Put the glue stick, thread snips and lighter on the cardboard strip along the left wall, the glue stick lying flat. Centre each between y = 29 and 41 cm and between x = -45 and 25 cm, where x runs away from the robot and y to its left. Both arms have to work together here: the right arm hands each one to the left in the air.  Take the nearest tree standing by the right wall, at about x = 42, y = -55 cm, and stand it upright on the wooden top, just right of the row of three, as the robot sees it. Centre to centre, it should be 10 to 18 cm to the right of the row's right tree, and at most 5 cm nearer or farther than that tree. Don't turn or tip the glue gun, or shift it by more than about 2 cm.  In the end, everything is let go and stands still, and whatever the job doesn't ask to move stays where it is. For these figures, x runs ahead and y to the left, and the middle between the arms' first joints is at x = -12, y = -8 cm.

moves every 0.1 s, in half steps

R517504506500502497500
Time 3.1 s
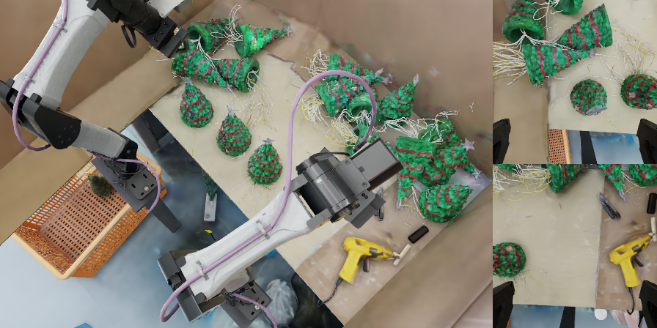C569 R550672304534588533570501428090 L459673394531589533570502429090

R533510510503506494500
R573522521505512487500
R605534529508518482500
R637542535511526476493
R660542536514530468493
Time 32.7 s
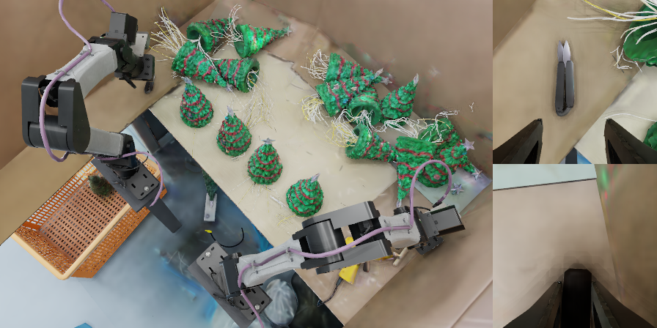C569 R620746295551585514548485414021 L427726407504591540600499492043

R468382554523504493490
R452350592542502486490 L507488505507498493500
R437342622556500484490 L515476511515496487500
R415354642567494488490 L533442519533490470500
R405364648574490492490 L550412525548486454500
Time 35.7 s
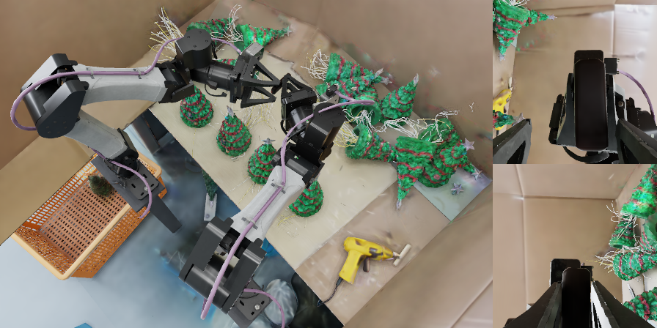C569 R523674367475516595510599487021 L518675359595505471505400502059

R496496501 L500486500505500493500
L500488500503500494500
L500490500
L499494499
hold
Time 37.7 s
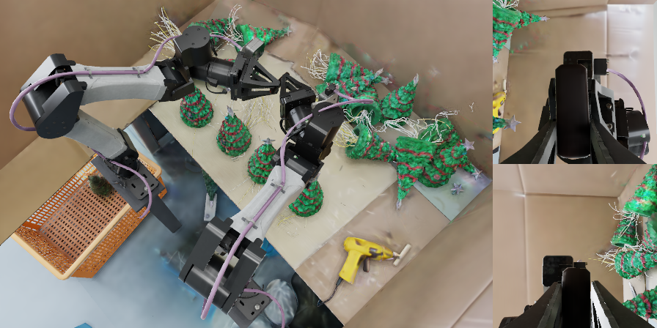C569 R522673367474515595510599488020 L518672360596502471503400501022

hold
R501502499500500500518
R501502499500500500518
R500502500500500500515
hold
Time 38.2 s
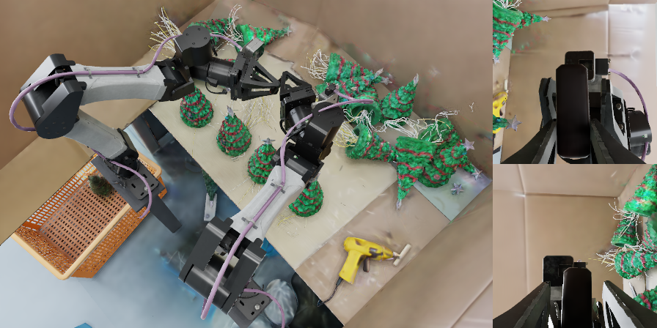C569 R522673367474515595510599487037 L518672360596503471503400500022

hold
hold
R508498482 L483498505
R512496465 L464498511
R549506453494514487500 L436496545510482496490
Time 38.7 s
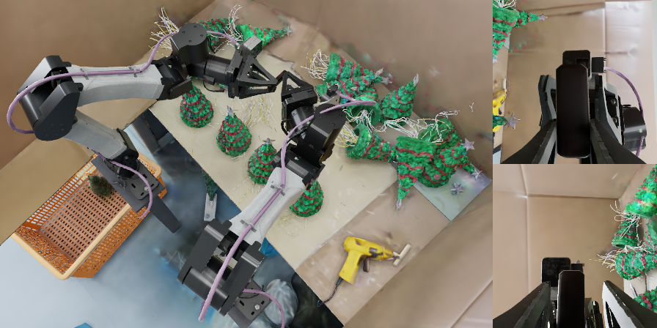C569 R524672365476514596511599488037 L516669361596501471501400498022

R585522448487526477500 L416502574521464497490
R620548451473538465500 L398514596534446499490
R641562456464544454500 L393518608542434502490
R651566447454546447500 L386530609546426507490
R653576437445544445500 L381536610548422511490
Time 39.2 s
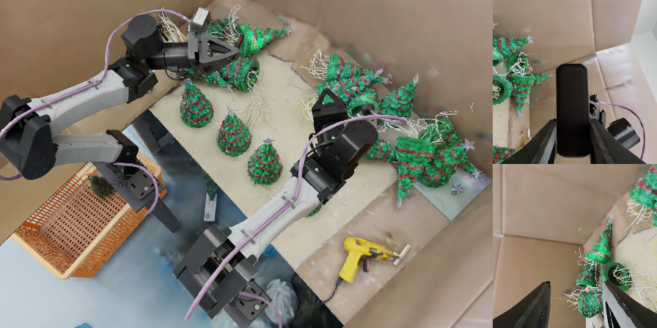C569 R548675355507529595530591470037 L494664379600497507500404471022

R647594421433540450500 L376548602546420518490
R643600411424534455500 L372552597546418523490
R634604400420526462500 L370566591541418533490
R627608393414520467500 L368578590535418539490
R616612387409510477500 L367600591525418548490
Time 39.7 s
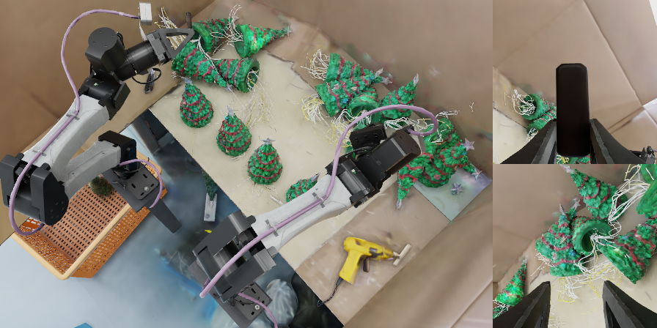C569 R577688339538558572541559431037 L468668395583498555531420449022

R606616382405504484500 L367618588516420556490
R597620377404494492495 L369634581503428562490
R586624371402488499495 L370644574491432568490
R573630366402482511495 L378660562478442571490
R563632364404476519500 L384672548468450572490
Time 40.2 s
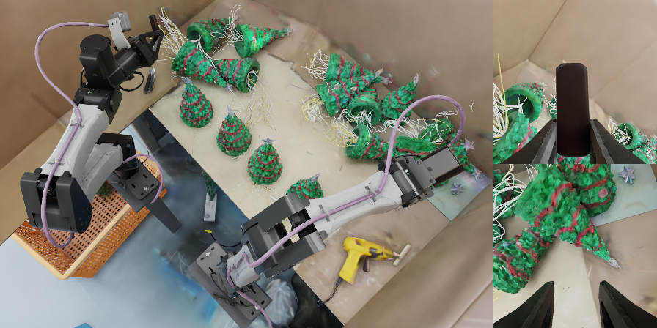C569 R599707318543584534545512412031 L445687409550519585575442468022

R548634359405470529500 L388684531455460573490
R535634354408466535500 L389686514450468573490
R517626355413462544495 L390682492443476571490
R504618359420460548494 L391678472440482571490
R490592382436466545500 L395670450434490568490
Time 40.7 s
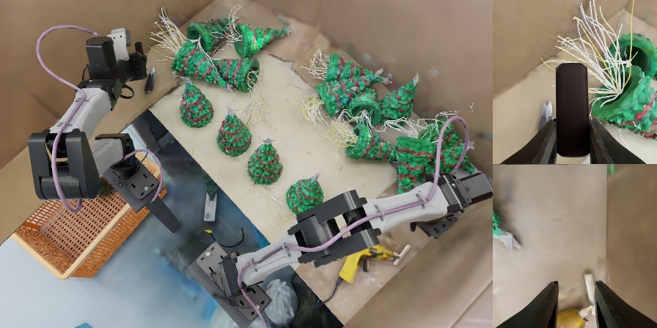C569 R611728295527596494561478424025 L425718412518560578597474497022

R478572404450472543500 L400658434433496566490
R469548436466480534500 L421636434437500552490
R471530462479488524500 L443616441442502537490
R470524476486494521500 L464586457454502520490
R473524482491496517500 L476564473464500511490
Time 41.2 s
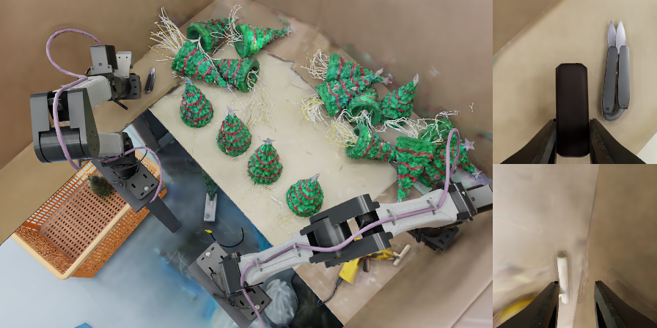C569 R611732287519596482570474434025 L415740403502586552600498499022

R475524485494498517500 L482548484471498507490
R475524485494500517500 L487546485474498504490
R478524485494500514500 L490536482479496503490
R484520488497500511500 L491528481486496502490
R490510492497500506500 L491518484489494502490
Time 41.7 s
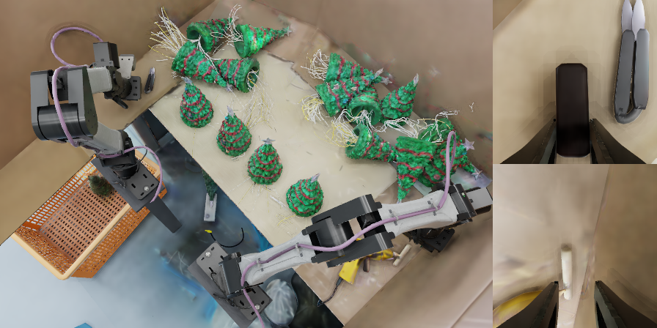C569 R609735286514597479573476436025 L414744403501590544600499498022

R496504496 L491516484491494502490
R499502499 L491516484491494502490
L492518483491494502490
L492516483490496501490
L494514484492496500490
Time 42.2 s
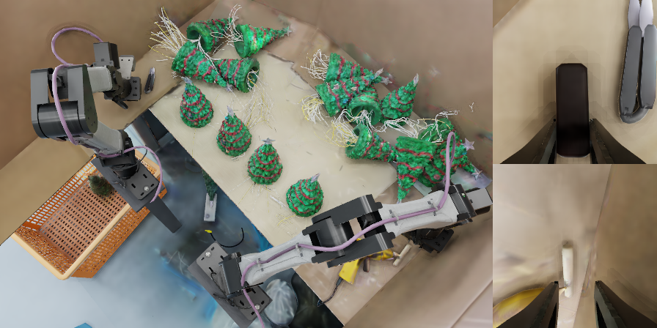C569 R608735285513597479573476436025 L413745402500591542600500499022

L496510487494496500490
L500506492
L503504494
L503504494
L503504494
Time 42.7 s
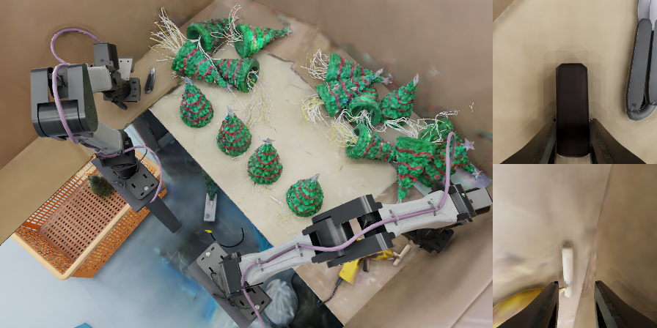C569 R608735285513597479573476436025 L412746402499591540600501501022

L503504494
L503502497
hold
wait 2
L501500501500502500520
L501500501500502500520
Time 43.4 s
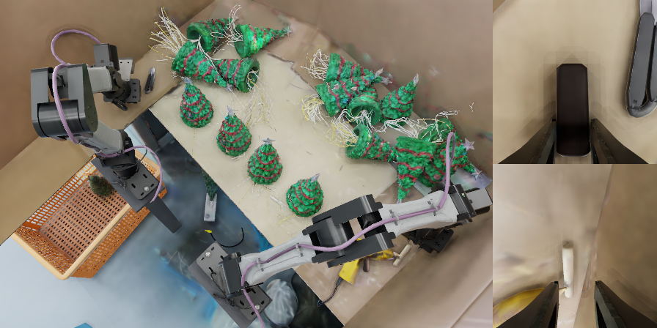C569 R608735285513597478573476436025 L412746401499592540600501501031

L501500501500502500517
hold
hold
hold
R500520494497504497500 L500478503
R502540490495506494500 L500456503
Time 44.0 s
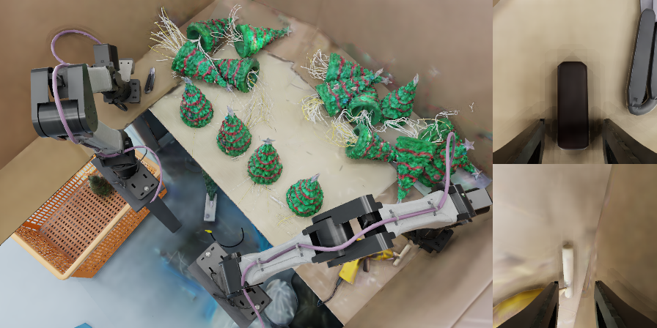C569 R608736285513597478573476436025 L412746400499592538600500501040

R499558487493508493500 L506412500
R502564487493508493500 L513376499
R505558493496506493500 L516384485
R506552495499504493500 L516414470
R504536496 L508466461487496498500
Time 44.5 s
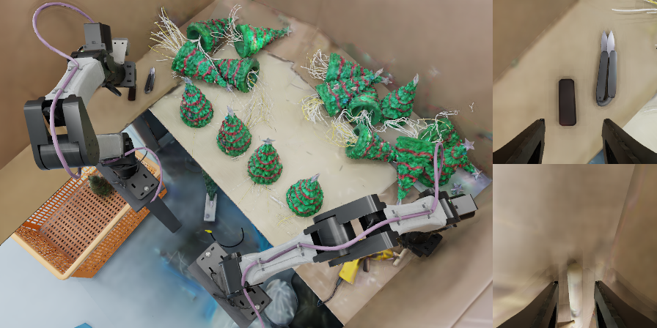C569 R607746283514596475570472434025 L415726402500590544600501499040

R503520497 L503490468487496498500
R503510497 L499496482493496501500
R503508497 L499490496
R503508497 L499486501
R503508497 L498486504
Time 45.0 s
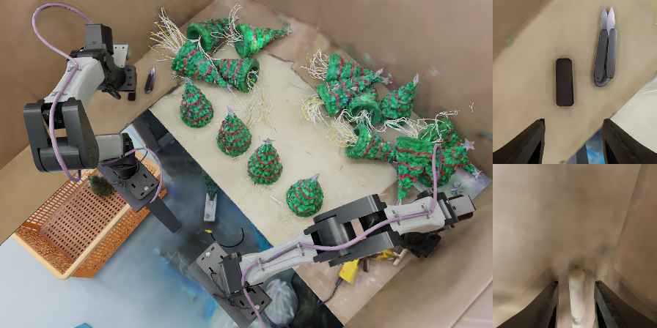C569 R607747283514596475570472434025 L415727398500592538600500500040

R503508497 L498486507
R503508497 L498488507
R503508497 L498494504
R503508497
R503508497
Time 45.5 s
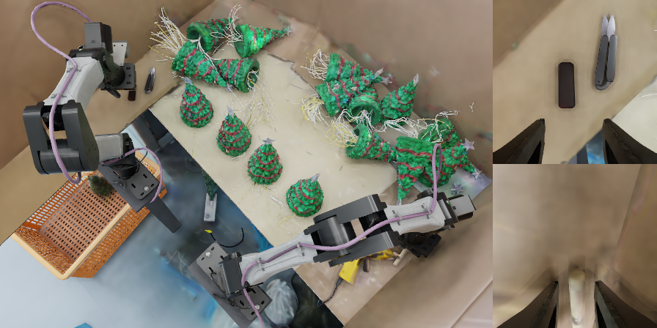C569 R607747283514596475570472434025 L415725399499592540600501501040

R503508497
R503508497
R503508497499500499475
R503508497499500499475
R500504497500500500491
R500504497500500500491
R500504497500500500491
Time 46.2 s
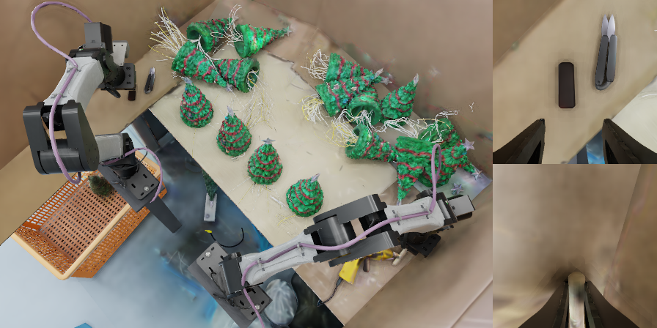C569 R608748283515596475570471434010 L415725399499592540600501501040

R503500500506498495491
R506494503512496489491
R511486512518492484491
R517478519524490481491
R532472541522490485491
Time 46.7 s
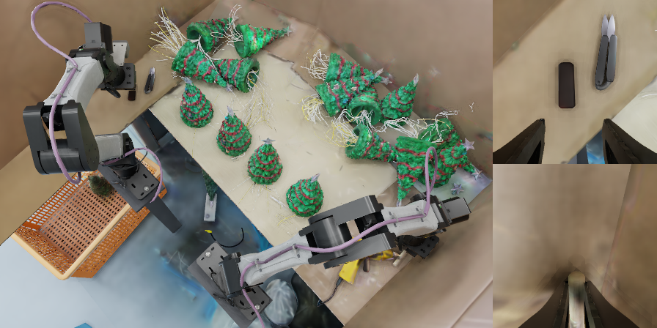C569 R608747283522595477569469434010 L415725399499592540600501501040

R546470563519492491491
R540436580517494492491
R520406585513496494491
R481382593530508489491 L511488512509498492500
R451374607547516487491 L520478519516496485500
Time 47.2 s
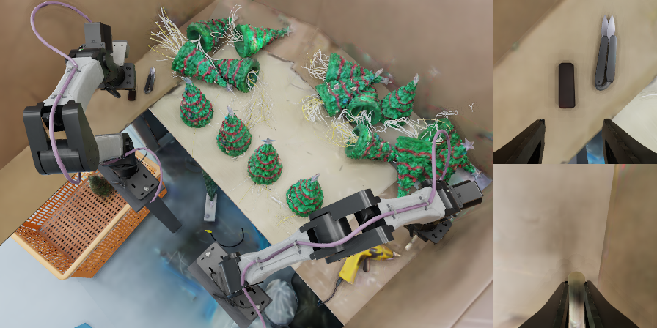C569 R614739294529595486566470431010 L415725399499591541600500501040

R435362619569524481491 L545448538534494469500
R438350629586530473491 L568424554550494454500
R438348634599530475491 L592396557560500438500
R434352638607526478491 L604380552564504428500
R426356645611520488491 L614372534556514419500
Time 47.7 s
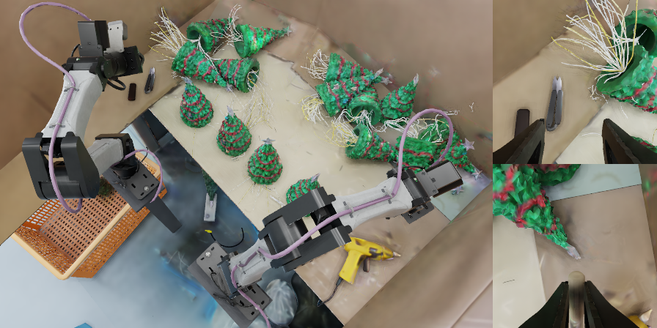C569 R600720312541588522547500412010 L427707407521570569596473498040

R419354652615512496491 L624366520551522416500
R413354657614502504491 L634368505538536414500
R404354660616492511491 L643372491528546415500
R393356656611482521491 L648384476512558418500
R385356653606472528491 L652388462501568421500
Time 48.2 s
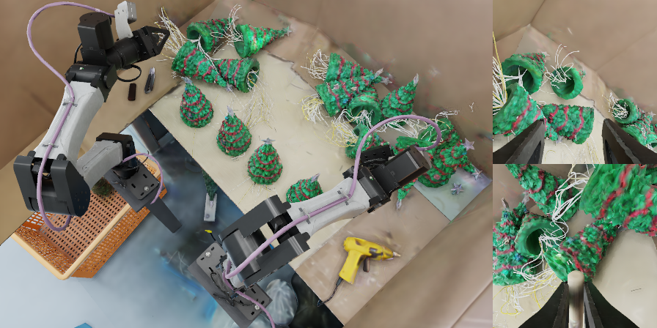C569 R583704337538564567539555426010 L452684407563534570569434470040

R374356644599462535491 L651400452488576427500
R363356635593454540491 L650404442481580434500
R347360620581444545491 L645416433473584443505
R336364608574434549491 L637428425468586453505
R322370586563426551491 L626438416465586461505
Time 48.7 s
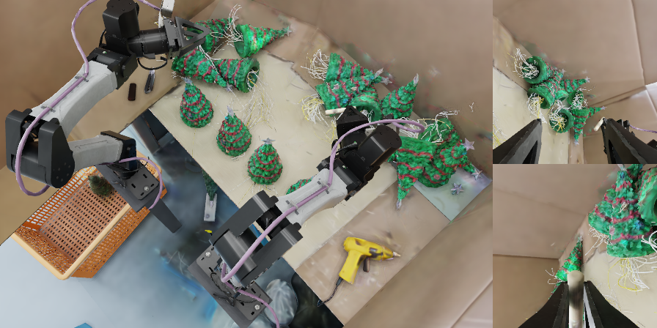C569 R560690360504531595527591469010 L481674397595516525524409466045

R313382567553418552491 L618452409462588470500
R311404542537414550491 L604468400459590478500
R316422521526414547491 L593478394457590485500
R348442502517426536491 L581490386459590494500
R377454490512438525491 L571498382462590500500
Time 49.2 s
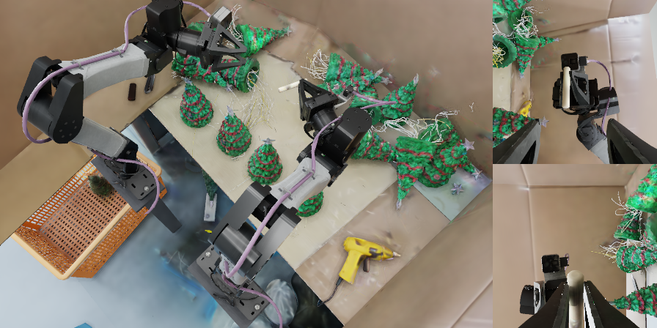C569 R530679369458507590502600494010 L502673379595505468503400491046

R421462488509458513491 L568498390473572500500
R450466489508472503491 L570498401483552502500
R465472491507482499491 L559492425493530498500
R472478493506486497491 L552488447499514496500
R473480494504488496491 L532494479
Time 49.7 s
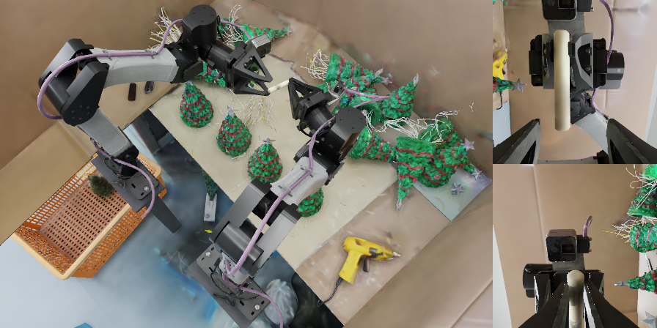C569 R525677368449502586497600496010 L514673360581502441503400501046

R475482496504488496491 L520498498
R479482498504490496491 L512500508
R486484496504494496491 L510500508
R494484497504496496491 L508500506
R499484499504500496491 L507500505
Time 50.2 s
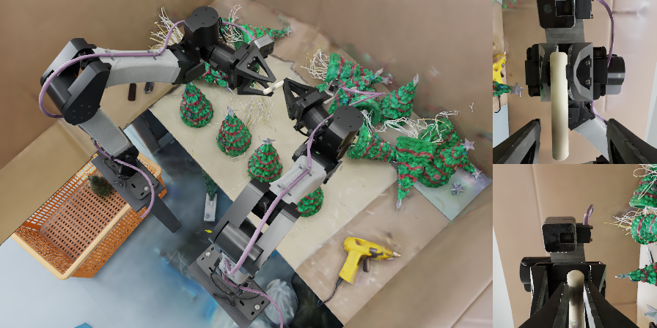C569 R522677367444502583497600496010 L516673360582501442503400502046

R499484499504500496491 L506500503
R500484500504502496491
R500486500504500496491
R501490501
R501498501
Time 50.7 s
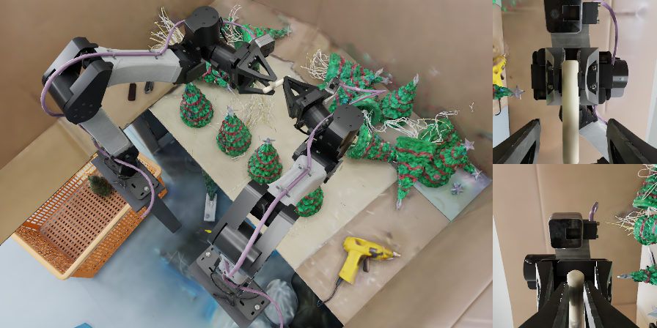C569 R522674367444501583499600498010 L516672361582501443502400501046

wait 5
R501504501
hold
hold
hold
L500502500500500500460
L500502500500500500460
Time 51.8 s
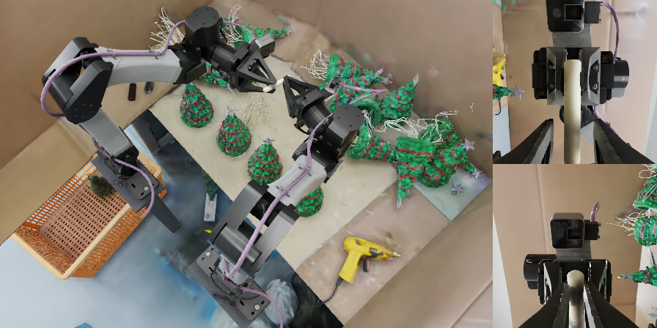C569 R522674367444501583500600498010 L516673361582501443502400501019

L500502500500500500473
R500504500 L500500500500500500491
R500504500 L500500500500500500491
R500504500 L500500500500500500491
R500504500
R500504500
R500504500499500501528
R500504500500500500528
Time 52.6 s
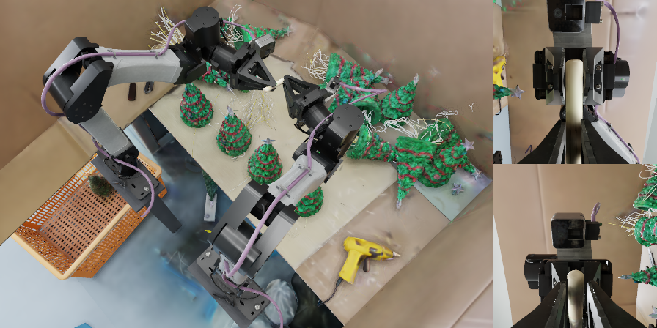C569 R522674367444501583500600499026 L516673361582501443502400501010

R500504500499500501521
R500504500
R500504500
hold
R512504484 L484500512
R526504466 L469500523
R570504450499516501500 L442490550513482494491
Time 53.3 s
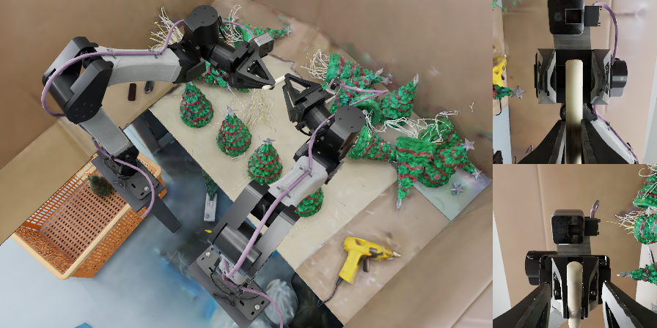C569 R524675365444501583499600498036 L515673363583501444502400501010

R613502440500530500500 L420480573523464487491
R638496437500544500500 L397474580538446482491
R642492439500548497500 L393472578549436480491
R613492452500540497500 L393486578555428486491
R588490463500532497500 L394500580556424490491
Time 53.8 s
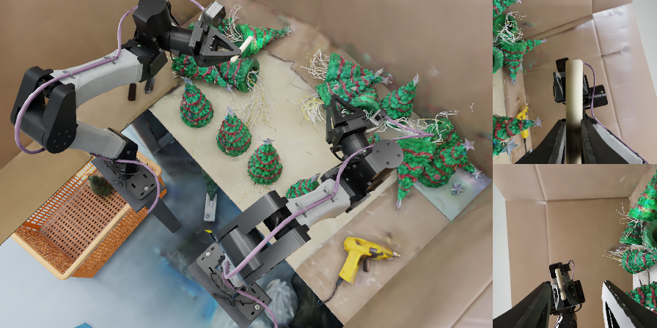C569 R549676353467502594498600498036 L495665379598500479494403475010

R553488481501520499500 L389514577555420498491
R531488493503512497500 L386522574555420504491
R517488498501508499500 L383532568555418513491
R516488499501506499500 L381540565554418518491
R514488501501506499500 L378560565548418526491
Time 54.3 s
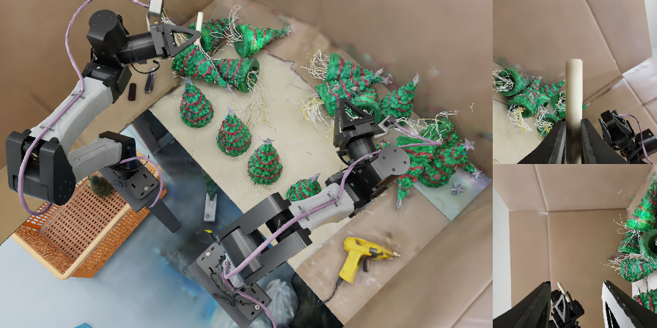C569 R552676352471502596499600498036 L473666392595499531517419444010

R513490499501506499500 L375572568542418535491
R511490501 L371590569533418543491
R508492500 L365602566527418551491
R507494499 L363618560514422557491
R503496497 L364628553503428562491
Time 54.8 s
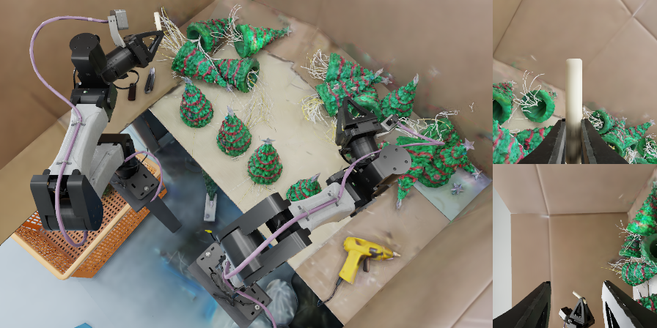C569 R554674352473501596499600498036 L447680404565509575564441451010

L368636542490438566491
L371648531478444565491
L373658512467452568491
L378662497458458567491
L381660473451466566491
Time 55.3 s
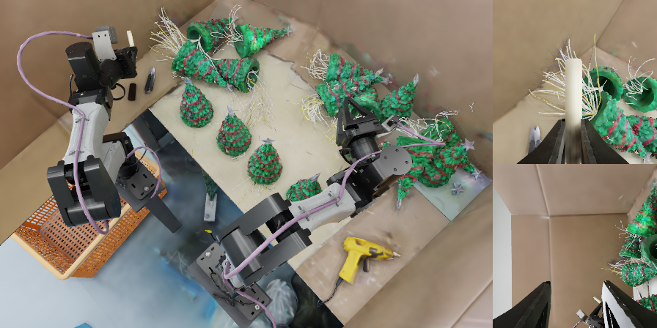C569 R554674352474501596499600498036 L423705410527540588593466487010

L385658456446472565491
L392654431439480564491
L401650414435486562491
L422634411434494549491
L441620414435500535491
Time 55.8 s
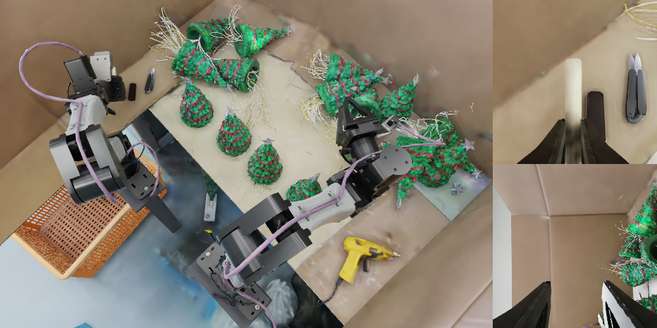C569 R554674352474501596499600498036 L404732399497574567600498507010

L465588437447504519491
L479564457459506508491
L493540477470506500491
L493526490479504498491
L496526493482502495491
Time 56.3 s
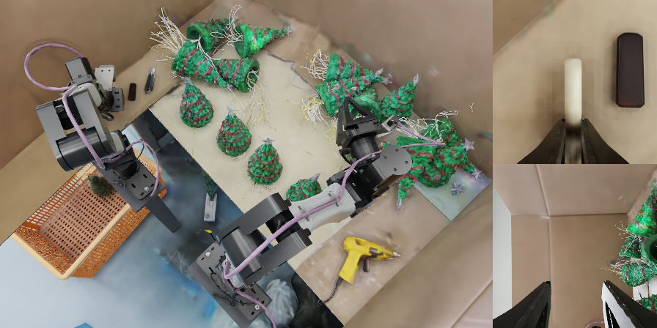C569 R554674352474501596499600498036 L401743393496588546600502504010

L498528489481500493491
L498518491487500495491
L497508494493500498491
L497500494
L497502494
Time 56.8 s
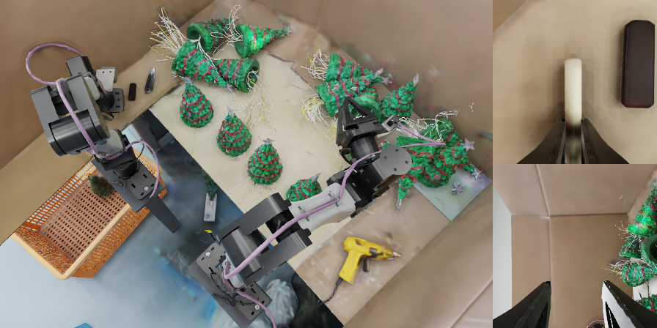C569 R554674352474501596499600498036 L401746393498591541600500504010

L499502493
L499502493
L499502493
L499502493
L500500494
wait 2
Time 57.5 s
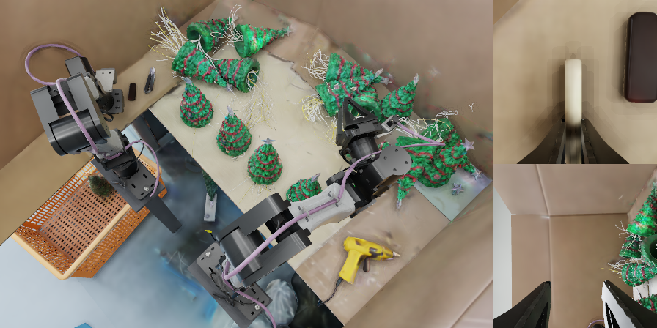C569 R554674352474501596499600498036 L401746392498592539600500504010

hold
hold
hold
L500498503
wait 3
L501500501501500499520
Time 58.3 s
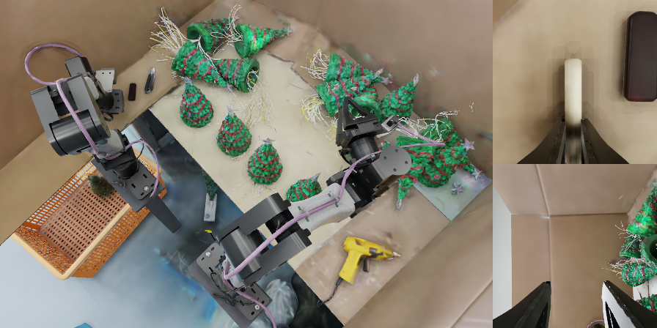C569 R554674352474501596499600498036 L401746392498592539600500504011

L501500501501500499520
L501500501501500499516
hold
hold
hold
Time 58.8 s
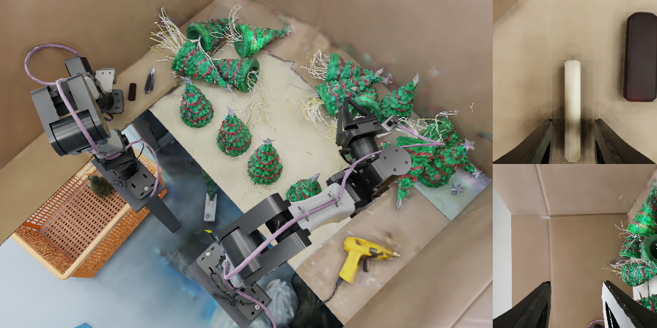C569 R554674352474501596499600498036 L401746392499592540600500504028

L500484503
L500470503
L501436501
L506414495
L517404480493500498500
